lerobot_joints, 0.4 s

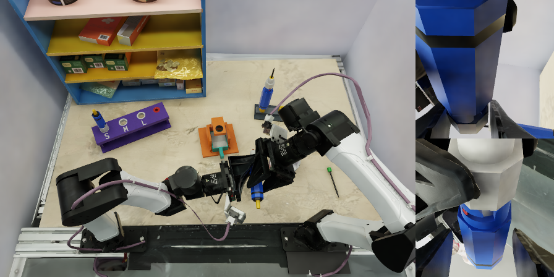R joints 31 67 70 -77 -36 34, 96 -108 239, -13 62 -77, -2 -78 -63, 45. L joints -70 92 29 73 12 85, 159 -105 231, 16 -98 15, -5 -16 -99, 28. Camera -165 22 949, 49 0 -87, -1 -100 0
{"right_j1.pos": 30.6, "right_j2.pos": 66.8, "right_j3.pos": 69.6, "right_j4.pos": -77.3, "right_j5.pos": -36.3, "right_j6.pos": 34.1, "right_grip.pos": 53, "left_j1.pos": -69.8, "left_j2.pos": 92.3, "left_j3.pos": 28.6, "left_j4.pos": 72.7, "left_j5.pos": 12.3, "left_j6.pos": 84.5, "left_grip.pos": 32}

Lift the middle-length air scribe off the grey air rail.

{"right_j1.pos": 26.9, "right_j2.pos": 67.6, "right_j3.pos": 73.0, "right_j4.pos": -82.8, "right_j5.pos": -37.0, "right_j6.pos": 29.5, "right_grip.pos": 55, "left_j1.pos": -69.6, "left_j2.pos": 92.3, "left_j3.pos": 28.5, "left_j4.pos": 73.4, "left_j5.pos": 12.8, "left_j6.pos": 84.6, "left_grip.pos": 0}
